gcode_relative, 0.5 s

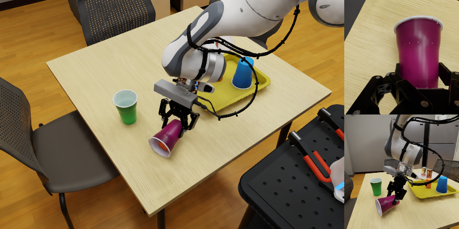R 486 306 55, -16 50 -85, 95 31 0, 67. Camera 2 669 836, 53 -40 -75, -61 -79 -1

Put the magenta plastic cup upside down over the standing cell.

G91 G1 X-8.4 Y27.8 Z12.2 A-22.2 B-6.2 C1.3 S66.7
